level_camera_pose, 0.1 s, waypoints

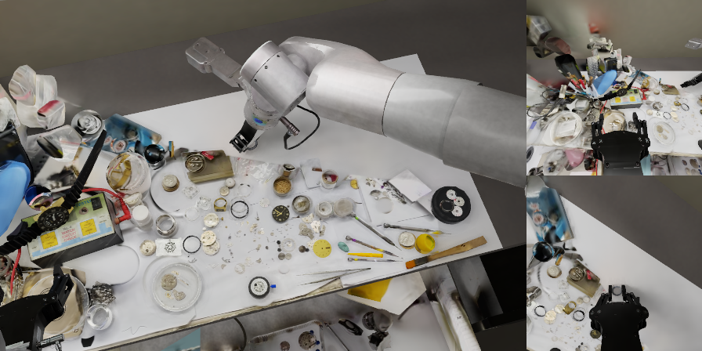R -25 826 432, -18 97 17, 68 0 73, 23. L -303 687 146, -27 58 77, 95 2 32, 70. Camera 847, 0 92 40, 100 0 0
R494707358482597517568500573023 L424672287473558577595502532070

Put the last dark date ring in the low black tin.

R496701357482597517568500573000
